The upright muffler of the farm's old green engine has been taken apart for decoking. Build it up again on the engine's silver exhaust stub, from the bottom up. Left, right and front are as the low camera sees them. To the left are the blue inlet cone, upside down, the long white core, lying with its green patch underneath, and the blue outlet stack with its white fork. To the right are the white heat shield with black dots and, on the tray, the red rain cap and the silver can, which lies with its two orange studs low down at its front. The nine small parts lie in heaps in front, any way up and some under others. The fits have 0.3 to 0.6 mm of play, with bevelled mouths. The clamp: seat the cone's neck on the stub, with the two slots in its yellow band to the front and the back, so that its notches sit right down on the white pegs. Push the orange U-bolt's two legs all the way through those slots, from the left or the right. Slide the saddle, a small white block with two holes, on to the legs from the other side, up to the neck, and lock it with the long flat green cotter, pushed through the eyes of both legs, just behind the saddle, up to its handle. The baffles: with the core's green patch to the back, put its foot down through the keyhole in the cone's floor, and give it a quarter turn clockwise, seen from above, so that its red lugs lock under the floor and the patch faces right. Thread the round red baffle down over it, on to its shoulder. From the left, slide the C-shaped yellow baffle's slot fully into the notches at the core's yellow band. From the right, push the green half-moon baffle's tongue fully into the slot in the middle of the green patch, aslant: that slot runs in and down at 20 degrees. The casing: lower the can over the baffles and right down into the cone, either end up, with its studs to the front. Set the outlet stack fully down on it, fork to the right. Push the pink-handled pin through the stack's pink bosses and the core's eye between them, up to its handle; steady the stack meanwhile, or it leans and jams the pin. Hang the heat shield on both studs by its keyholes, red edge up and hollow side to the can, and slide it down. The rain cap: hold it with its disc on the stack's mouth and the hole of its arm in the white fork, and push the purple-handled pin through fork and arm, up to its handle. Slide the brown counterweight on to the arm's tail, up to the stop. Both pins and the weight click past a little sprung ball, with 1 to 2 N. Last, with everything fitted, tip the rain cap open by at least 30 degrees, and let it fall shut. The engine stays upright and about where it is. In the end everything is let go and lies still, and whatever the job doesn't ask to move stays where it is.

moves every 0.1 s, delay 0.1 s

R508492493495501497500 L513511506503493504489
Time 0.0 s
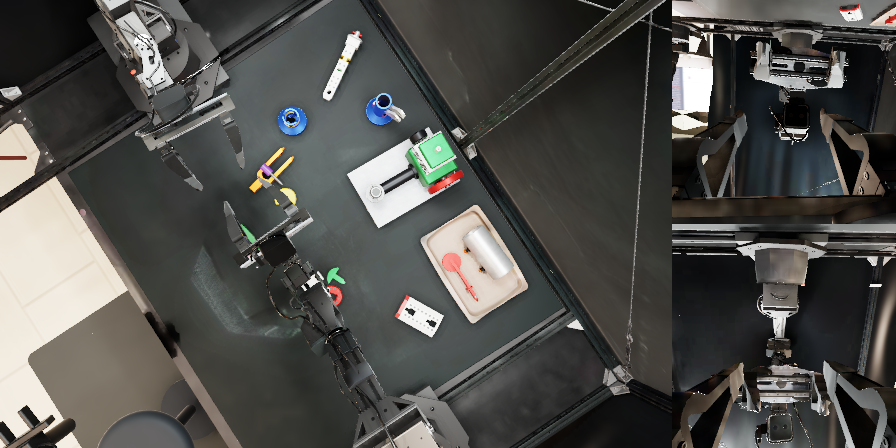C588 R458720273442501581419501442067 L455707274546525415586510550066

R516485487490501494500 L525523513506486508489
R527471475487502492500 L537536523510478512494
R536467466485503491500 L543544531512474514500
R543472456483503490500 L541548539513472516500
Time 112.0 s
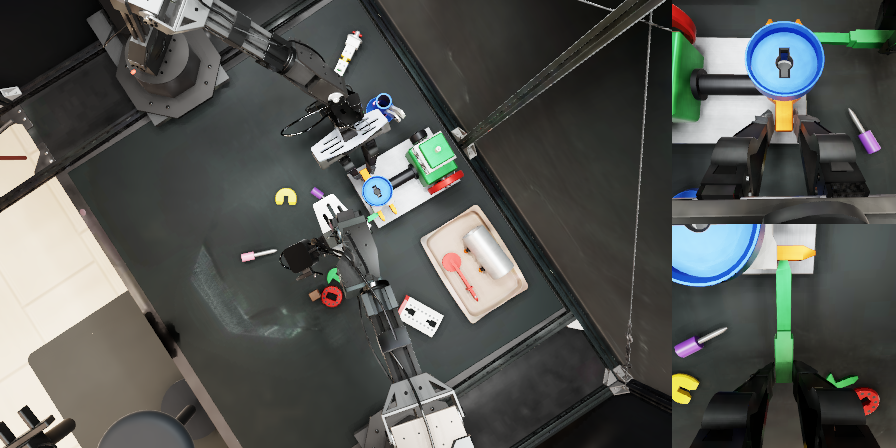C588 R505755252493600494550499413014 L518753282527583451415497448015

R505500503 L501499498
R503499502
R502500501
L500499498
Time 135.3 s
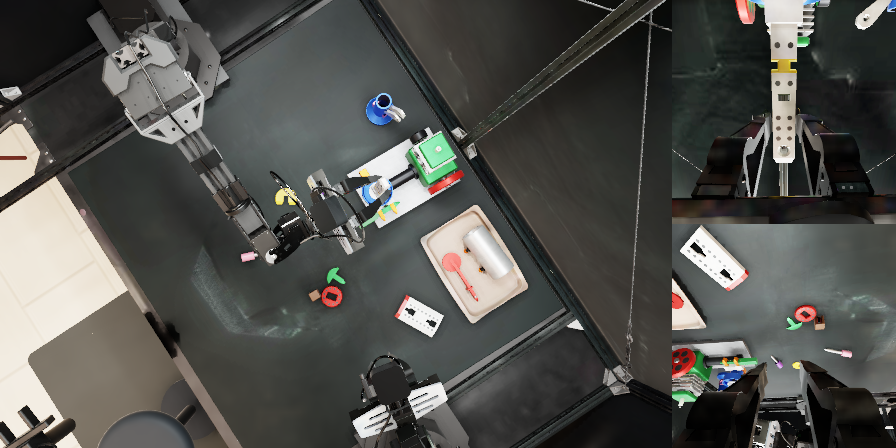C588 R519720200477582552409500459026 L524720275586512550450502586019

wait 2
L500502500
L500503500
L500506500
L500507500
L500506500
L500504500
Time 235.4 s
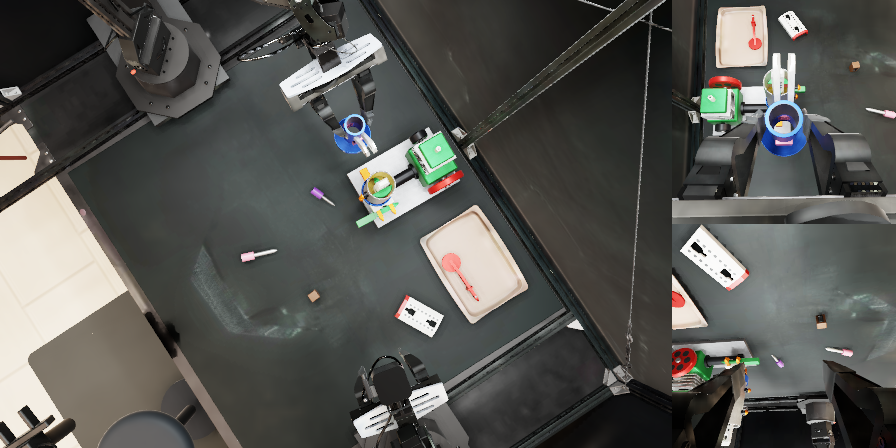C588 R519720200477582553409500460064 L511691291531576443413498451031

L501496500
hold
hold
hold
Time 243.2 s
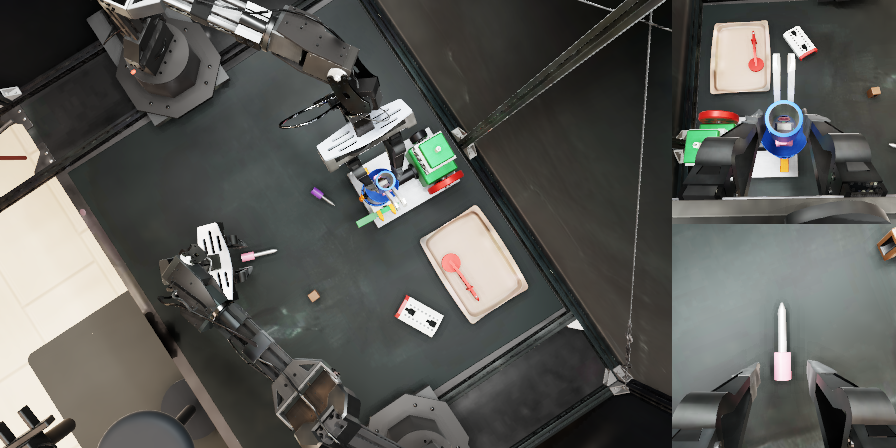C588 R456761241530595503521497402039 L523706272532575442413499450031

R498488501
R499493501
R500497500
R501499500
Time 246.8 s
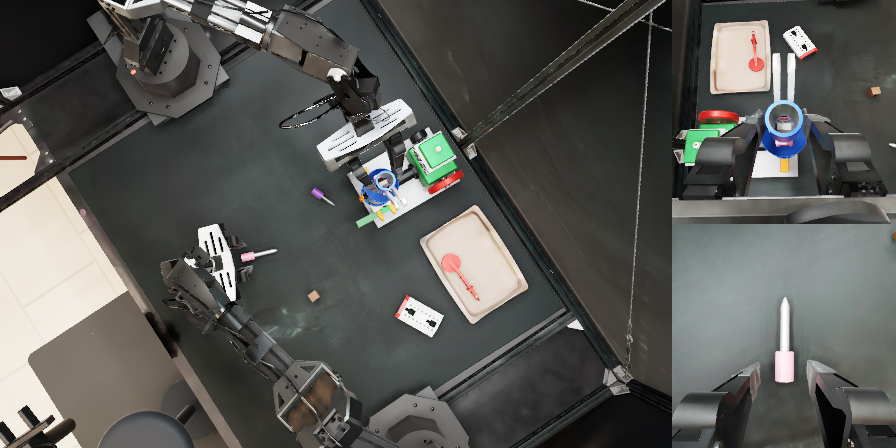C588 R456765241528596506522499402039 L523706272532575442413499450031

R502506500
R501503500499500500462
R501502500499500500462
R500500500500500500477
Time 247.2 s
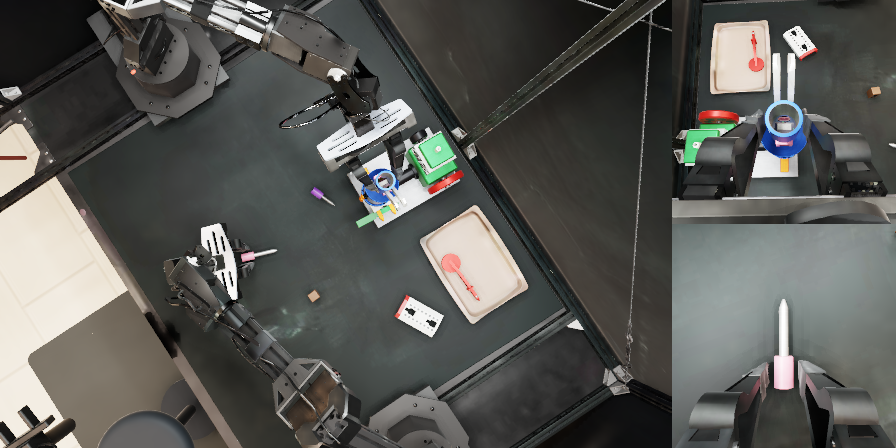C588 R456766241528596505521499402020 L523706272532575442413499450031

R500500500500500500486
R500499500500500500486
R500499500500500500486
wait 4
R500491500
R499483500
R500468500502504502490
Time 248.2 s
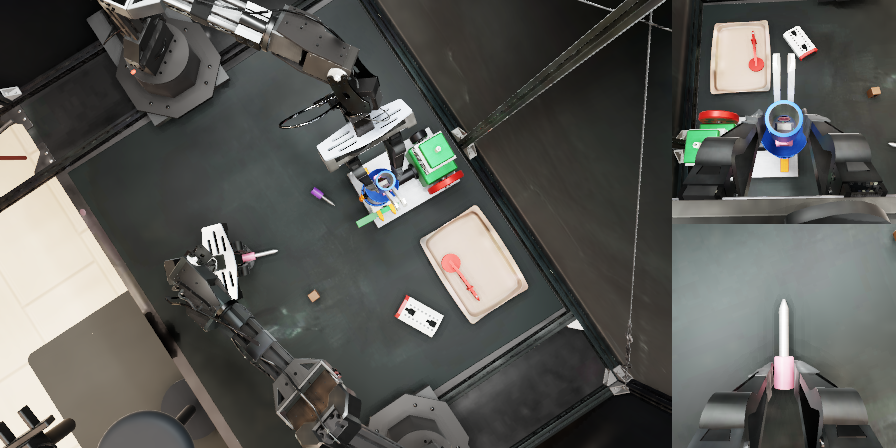C588 R457766241530595504521497402015 L523706272532575442413499450031

R500455501504508505490
R505441501508521510490
R511434500511531513490
R519437500512540515490
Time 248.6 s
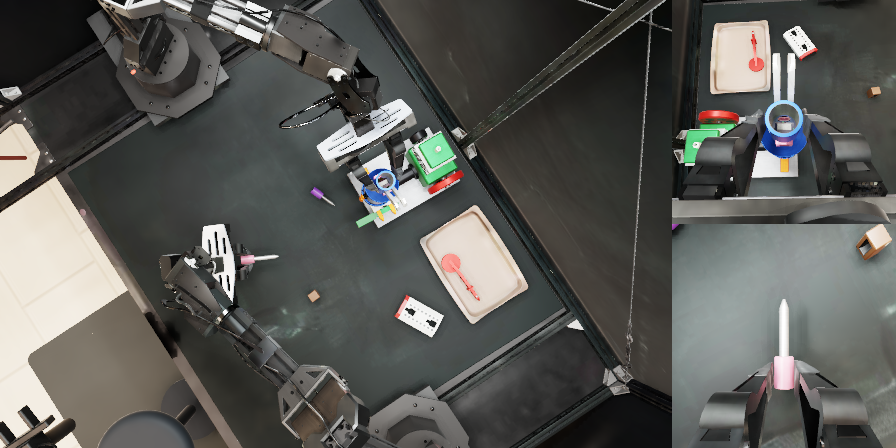C588 R459752240524597504498505400015 L523706272532575442413499450031

R523442499512544516490
R526449498510546515490
R527453497509546515490
R528459496508546515490
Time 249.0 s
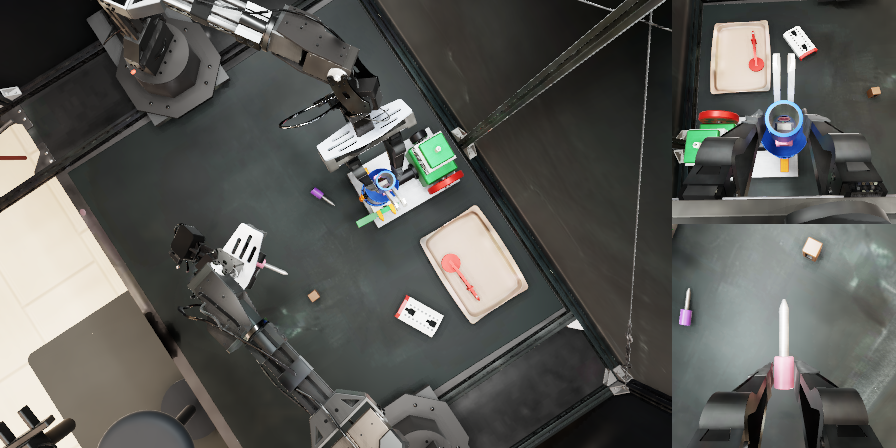C588 R466737240513599507448512415015 L523706272532575442413499450031

R529461497507546515490
R529467497506546515490
R529470497505546515490
R529474498503546515490
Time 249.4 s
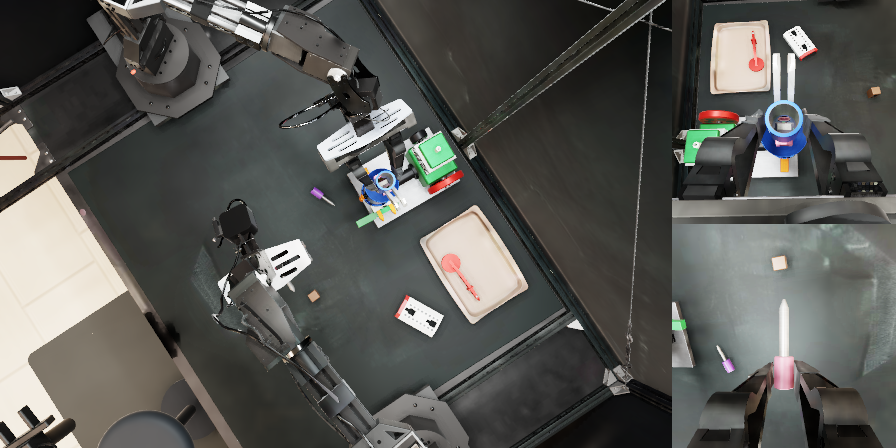C588 R477724239499599511405503468015 L523706272532575442413499450031

R529476499502547515490
R529480500501547514490
R530484501501547514490
R529486502500547513490
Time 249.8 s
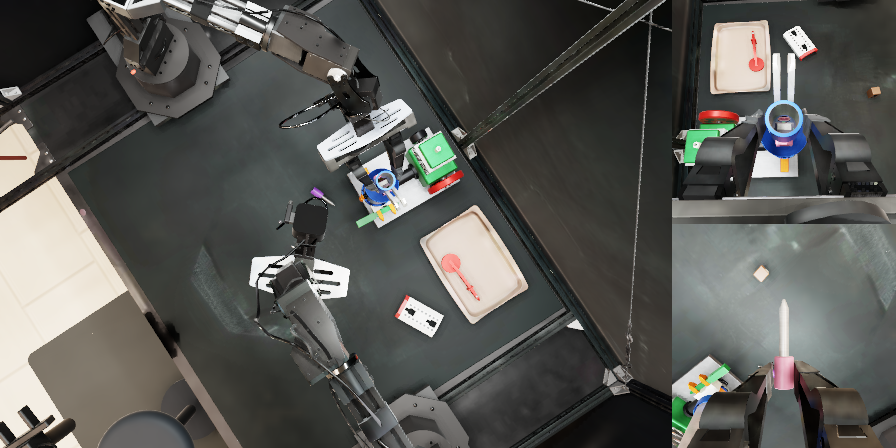C588 R488718239491598515405487528015 L523706272532575442413499450031

R530488503499547513490
R530490504499546513490
R530493505498546514490
R530495506498546514490
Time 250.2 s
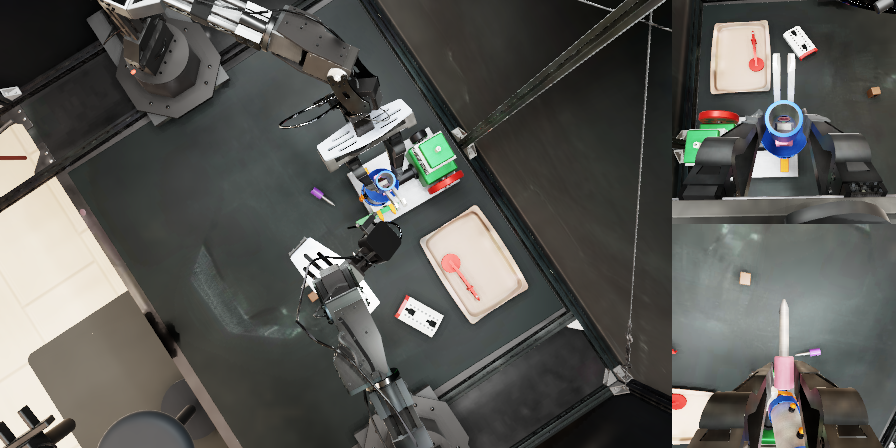C588 R499714241486597521441475577015 L523706272532575442413499450031

R531496506497546514490
R532497507496546514490
R532498509496546514490
R534500509496546514490
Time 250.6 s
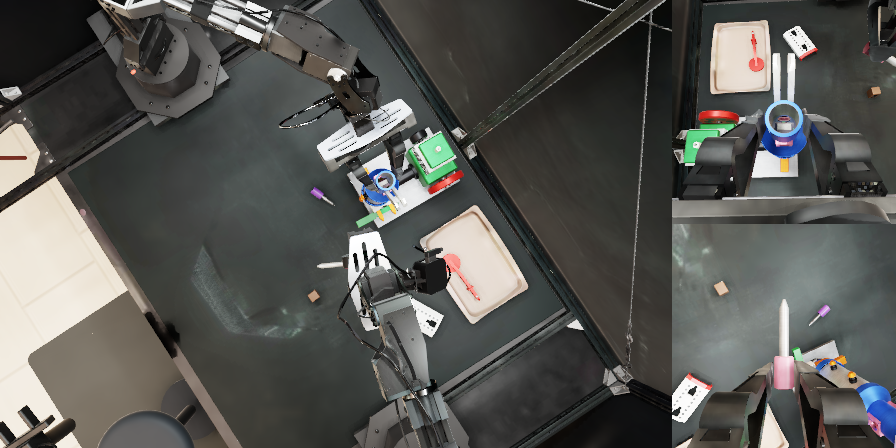C588 R511713243483595526501474597015 L523706272532575442413499450031

R535502509496546514490
R536502510495546514490
R537504509495546514490
R537505509495543514490
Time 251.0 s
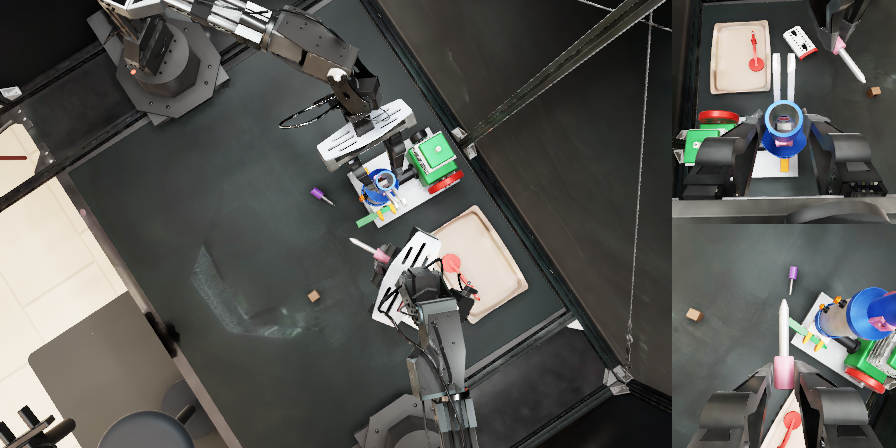C588 R525714246483593531559485579015 L523706272532575442413499450031

R537507509495540513490
R528506508496529509490
R520505506497519506490
R508505503498509503490
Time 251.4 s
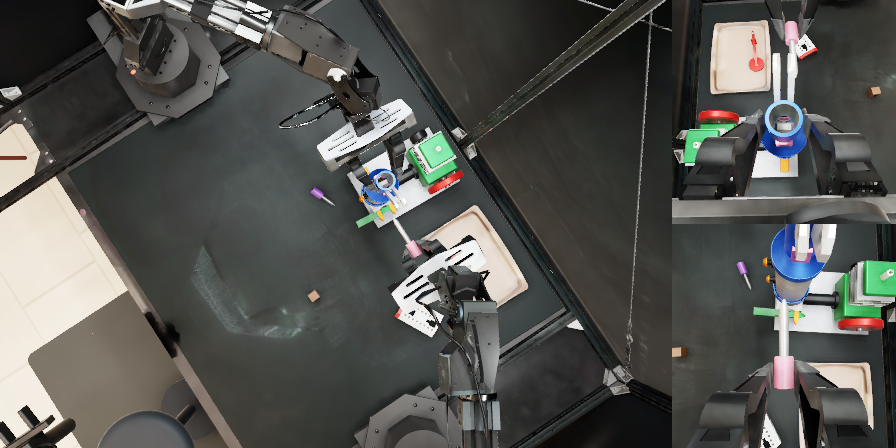C588 R536715248484593534587496549015 L523706272532575442413499450031

R503505502499504501490
R501506501
R500505501
R500504500
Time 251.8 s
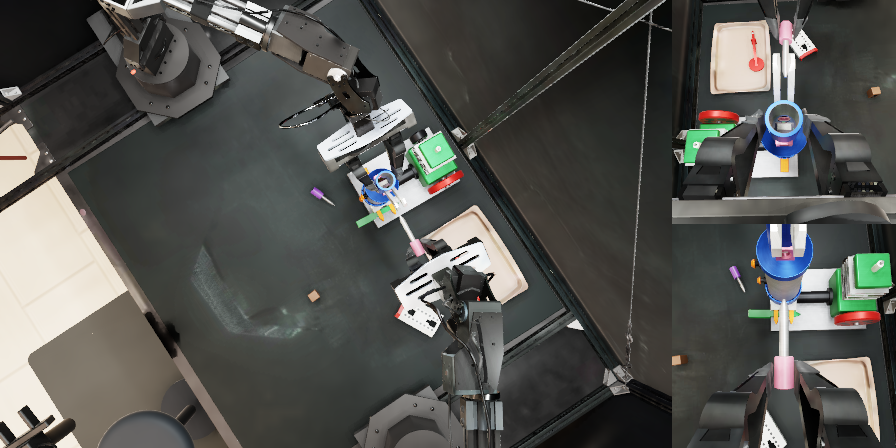C588 R537715248484592535588497547015 L523706272532575442413499450031

R500504500
R500504501
R499504500
R500503500
R500502500
hold
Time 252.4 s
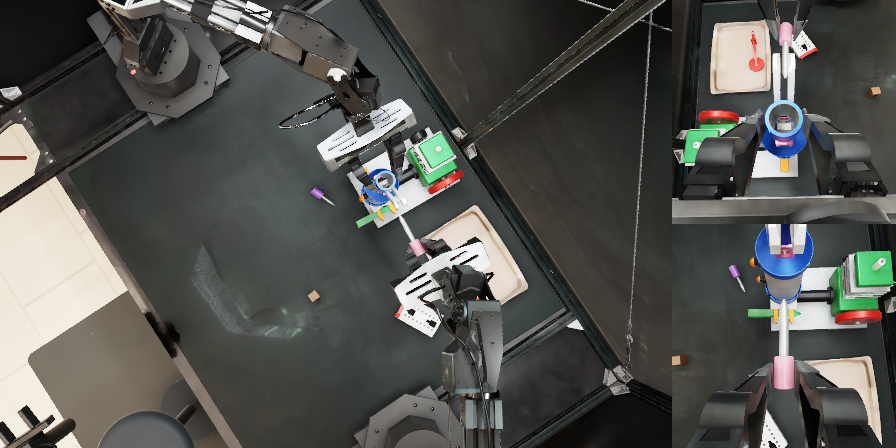C588 R537716248484593534589498546015 L523706272532575442413499450031

hold
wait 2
R497499505
R494500510
R492498514
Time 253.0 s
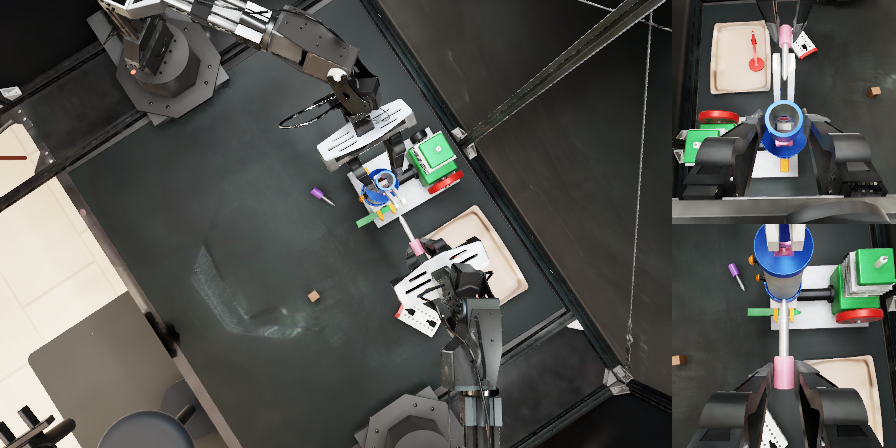C588 R537717249485593533589498546015 L523706272532575442413499450031

R491495515501499501490
R492495513
R493495511
R492494510
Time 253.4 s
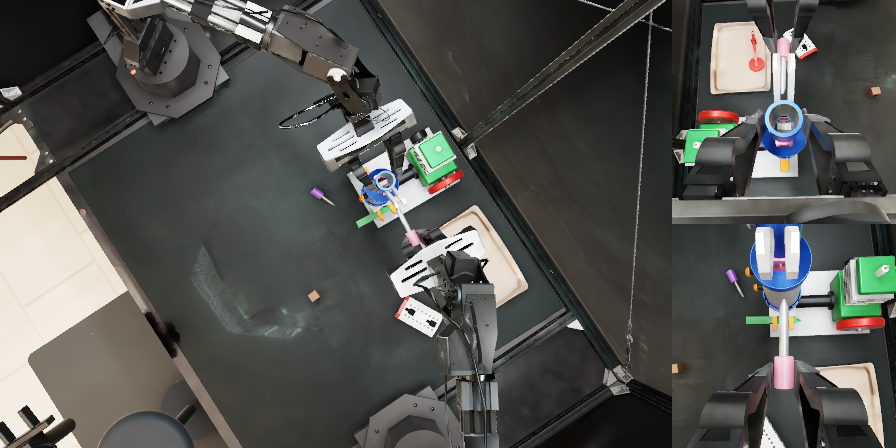C588 R535718253484593533589499546015 L523706272532575442413499450031

R493494509
R492494509
R493494509
R494493508
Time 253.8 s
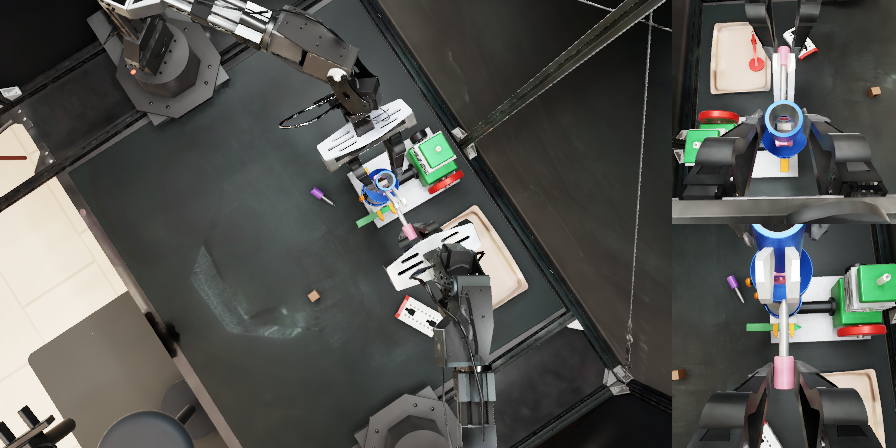C588 R534718256484593533589499546015 L523706272532575442413499450031

R495494506
R496493504
R496494503
R496494502
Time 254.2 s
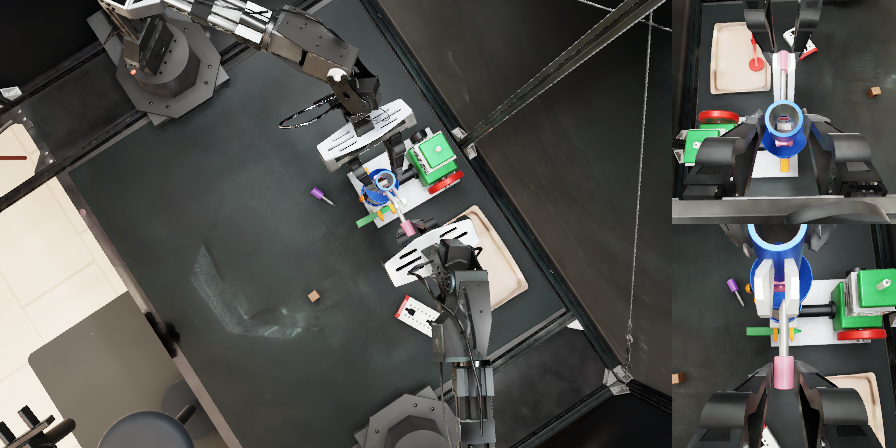C588 R533718257484593533589499546015 L523706272532575442413499450031

R496495502
R496494502
R497495502
R499497501
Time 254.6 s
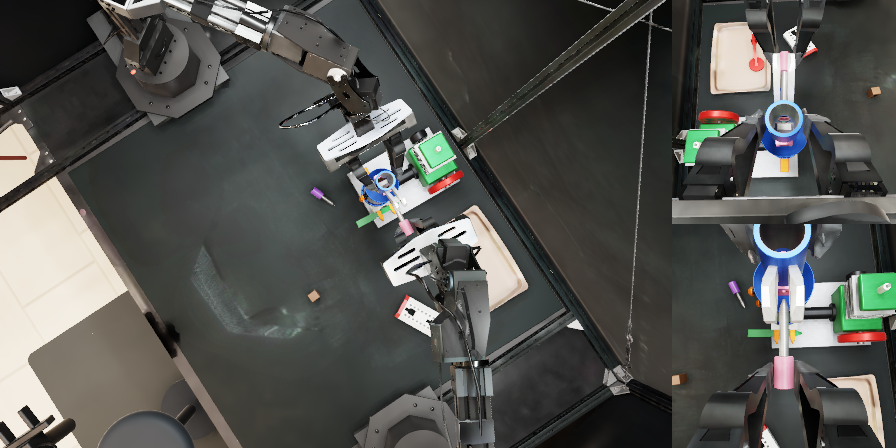C588 R532717257484593533589499546015 L523706272532575442413499450031

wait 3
R499499501
R499499502
R498500503
R498500504
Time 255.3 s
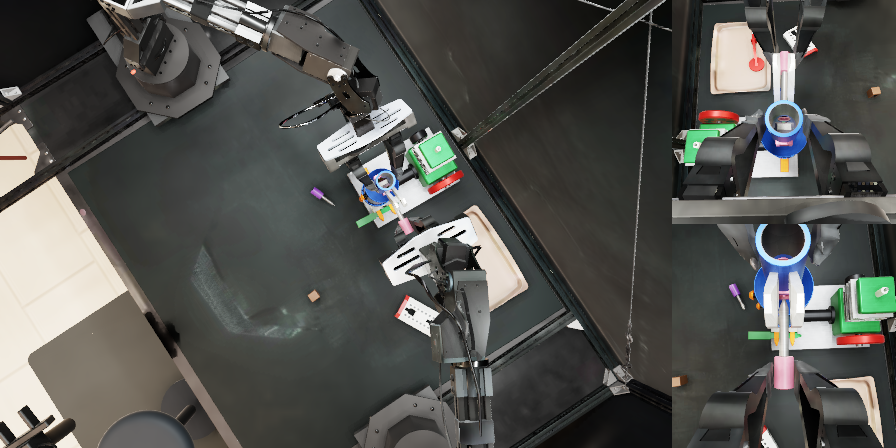C588 R532716258484593534589499546015 L523706272532575442413499450031

R497501505
R497501505
R497501504
R498502503
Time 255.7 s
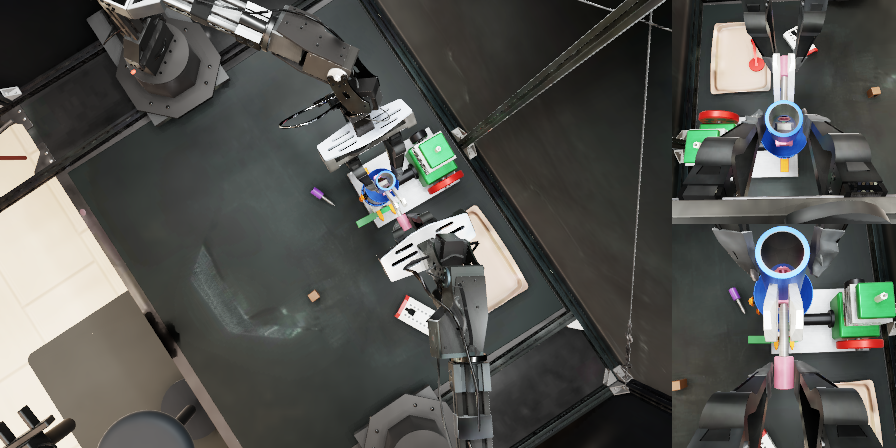C588 R531716259484593534589499546015 L523706272532575442413499450031

R498502502
R499501501
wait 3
R498501503
R497501505
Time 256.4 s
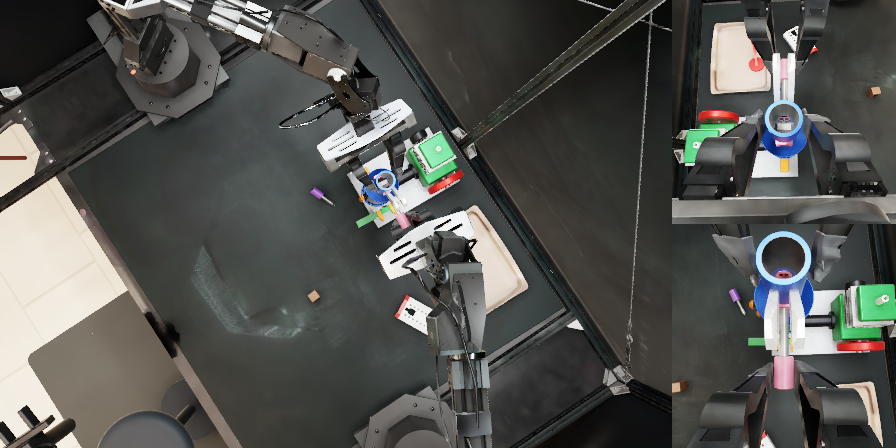C588 R531716260484593534589499546015 L523706272532575442413499450031

R498501504
R497500505
R496501506
R496501505
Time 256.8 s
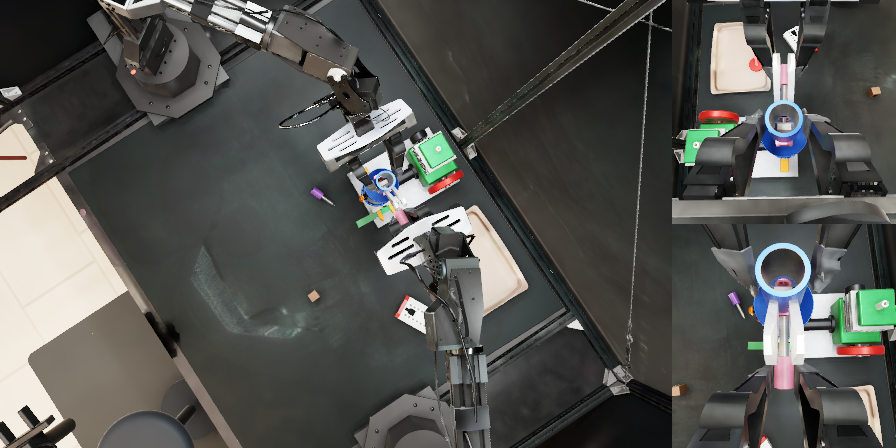C588 R530716262484593534589499546015 L523706272532575442413499450031

R498501504
R498500503
hold
hold
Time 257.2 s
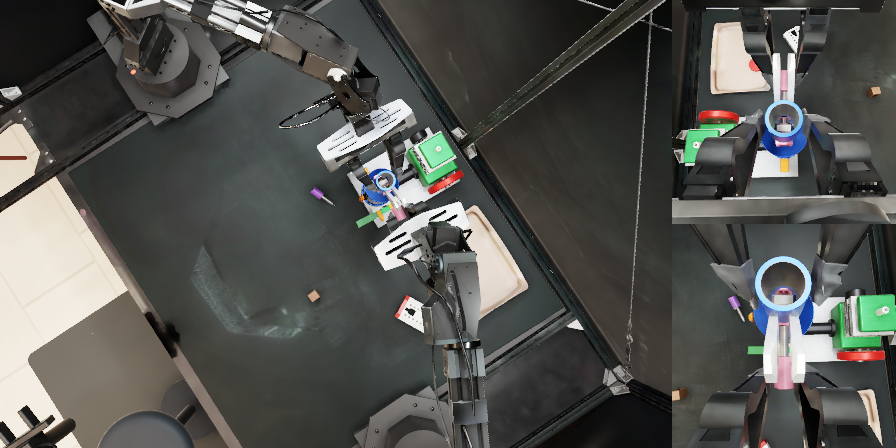C588 R529716263484593534589499546015 L523706272532575442413499450031

hold
hold
R498501502
R497501504
R496500507
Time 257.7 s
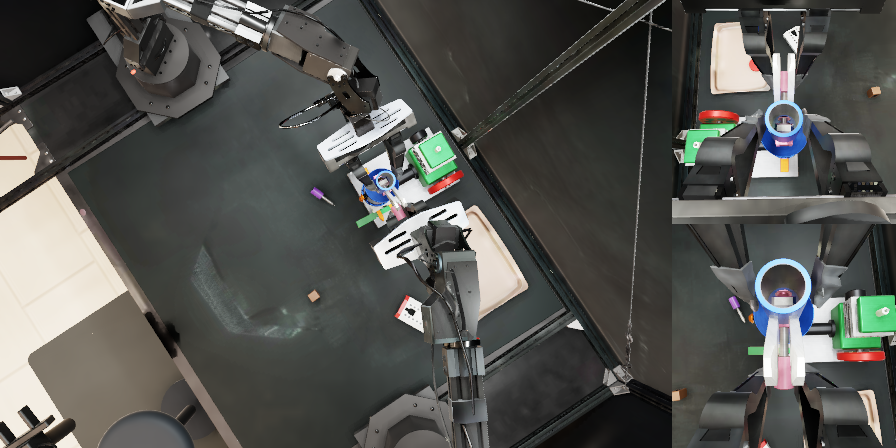C588 R529716264484593534589499546015 L523706272532575442413499450031

R496500508
R496501508
R497500507
R498500505
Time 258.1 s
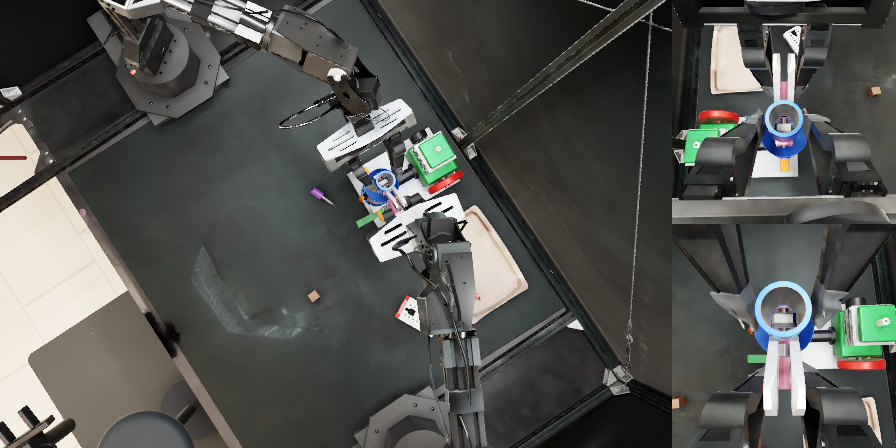C588 R527716267484593534589499546015 L523706272532575442413499450031

R498501505
R497500506
R498501504
R499500502
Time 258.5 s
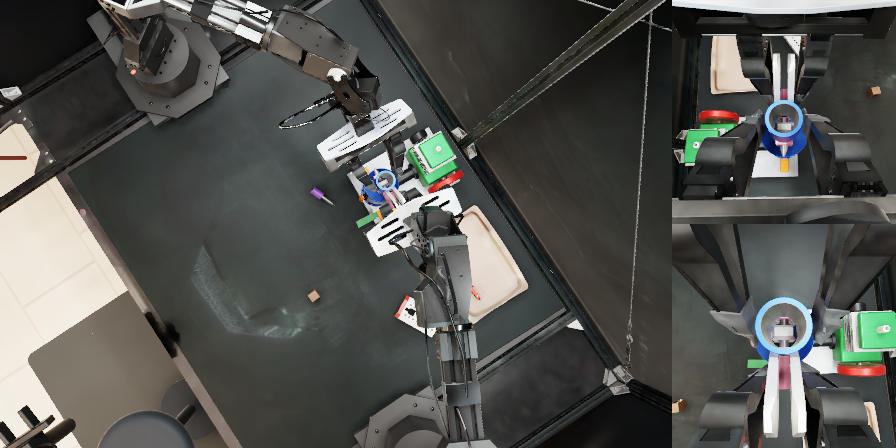C588 R526716269484593534588499547015 L523706272532575442413499450031

R499500502
R499500502
R499501502
R499501502
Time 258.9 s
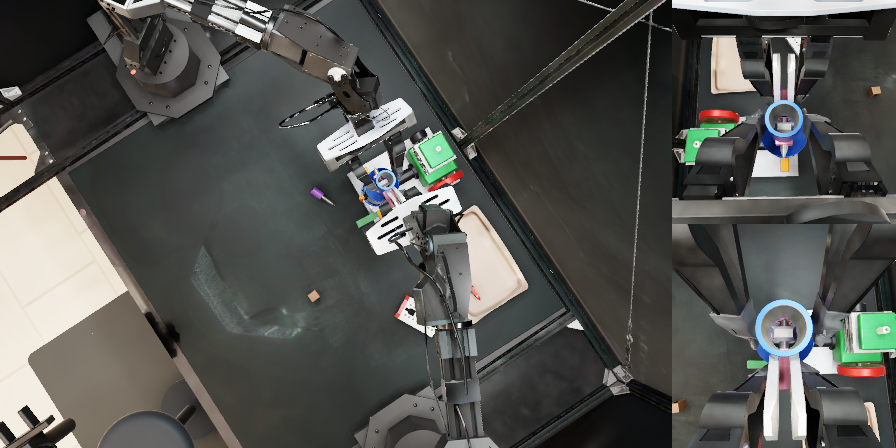C588 R526716269484593533588499547015 L523706272532575442413499450031

R499501501
R499501501
R499501502
R499501501
R499500501
R499501501
R499501501
R499501501
R499501501
R499501501
hold
R499500501500500500514 L499501499500500500514
R499500501500500500514 L499501499500500500514
R499500501500500500511 L499500499500500500512
R500498499 L498495497
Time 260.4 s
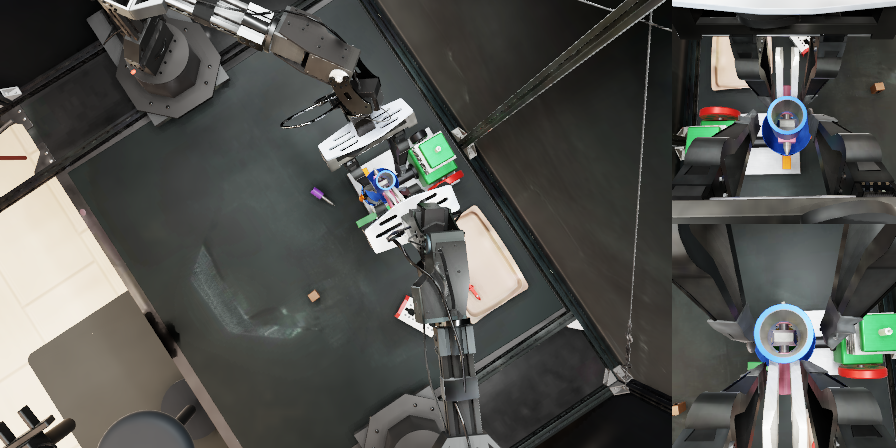C588 R526717269484593533589499546027 L524708273532576444413500450043

R501498499 L498494497
R501498499 L498495497
R501498499 L498495498
R501498499 L499496499
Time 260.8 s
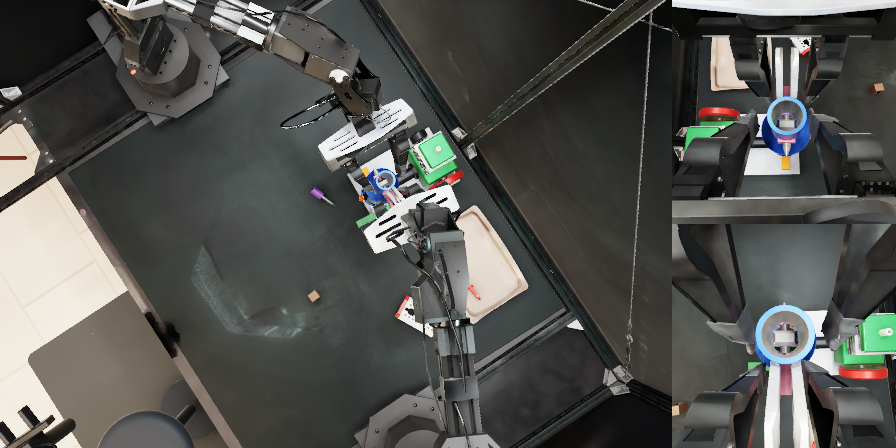C588 R526717269484593533589499546028 L524708273532576443413499450044

R501498500 L499496499
R501498500 L499496499
L499497499
hold
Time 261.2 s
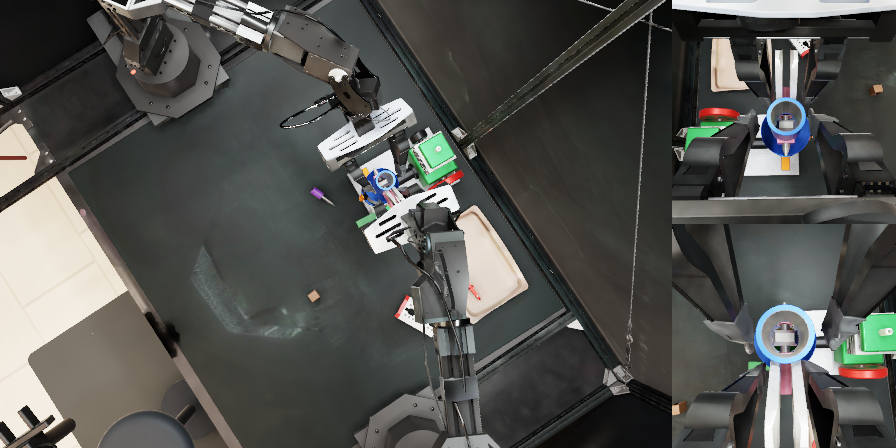C588 R526716269484593533589499546028 L524707273532576443414499450044

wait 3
R503490496 L496491505
R506481493 L493484511
R508471481501500499500 L484480513503506496500
R508466472501499498500 L478480515506511492500
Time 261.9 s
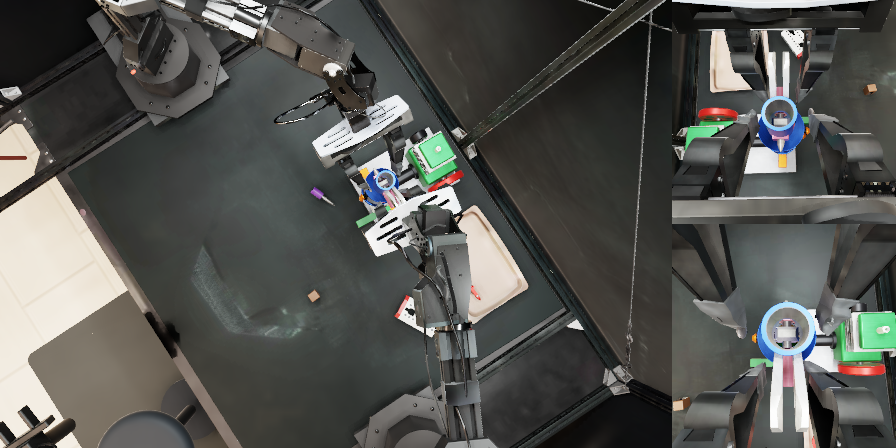C588 R526713268484593533588499547028 L521703273532575442413500452044

R510476453499498494540 L466489511512522486500
R511491438496497491540 L458498506516529481500
R509512430491495487525 L452505502519535478500
R507527428488493485506 L450508501520537477500
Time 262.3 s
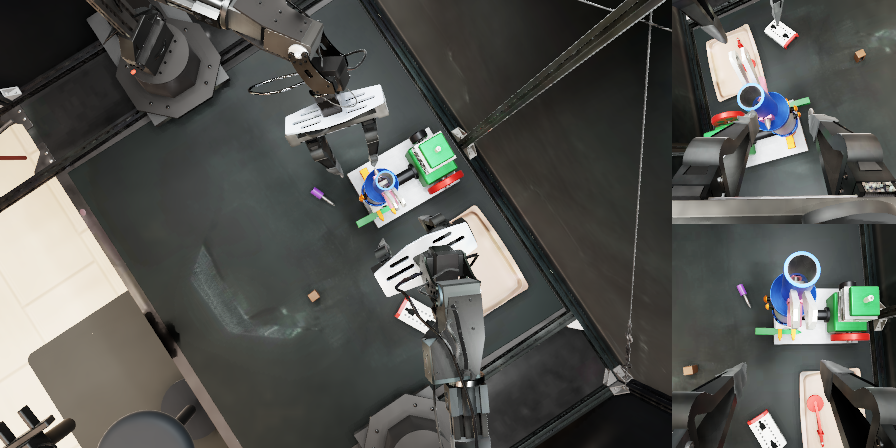C588 R530704248492595531586491549067 L506698276531578445405527485044

R506545432483491483500 L453510505520537476500
R507555438480490482500 L455512508520538476500
R506565445475489480500 L457515511519538476500
R506569449473487478500 L458517512520538477500
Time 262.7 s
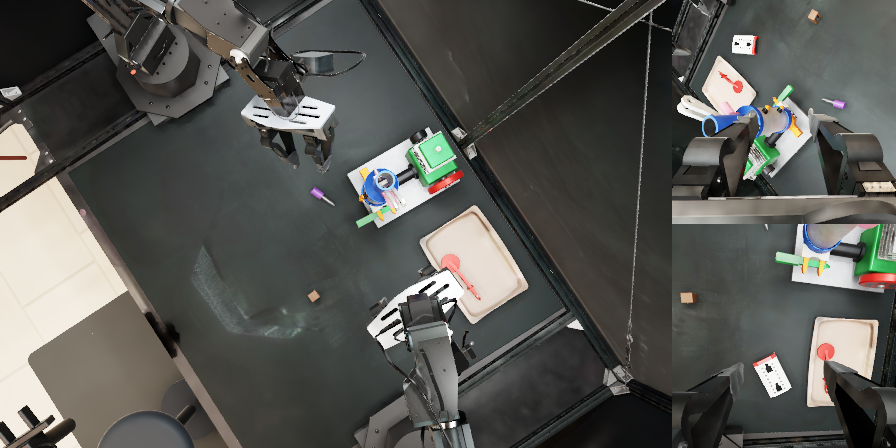C588 R532719227509599511578486562067 L488699278530580448424553537044

R507573453469485475500 L461518514520538477500
R508574454467483473500 L463519515520539477500
R509569459468483473500 L466521518520539477500
R510562462469483474500 L468522518520538477500
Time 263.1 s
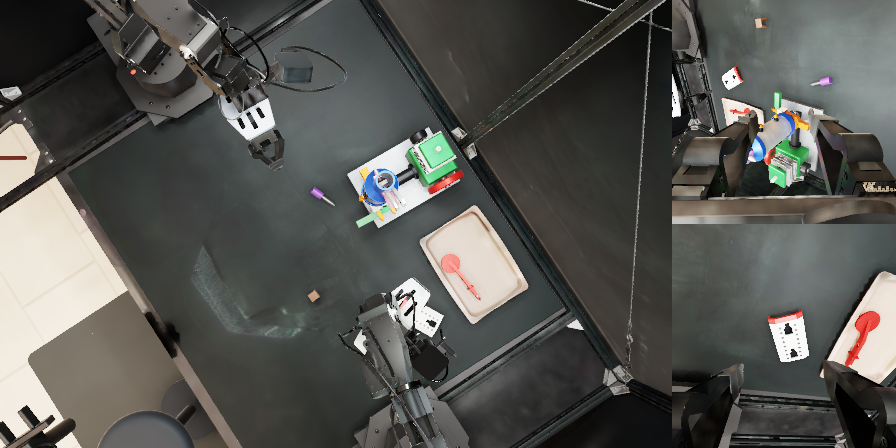C588 R533742213538591482560490579067 L473704284531582452469557576044

R509545471476487480500 L471524519520538477500
R508530479483491486500 L473524519520539477500
R507517486490496492500 L476525520521539477500
R506509490494498495500 L478526520521538477500
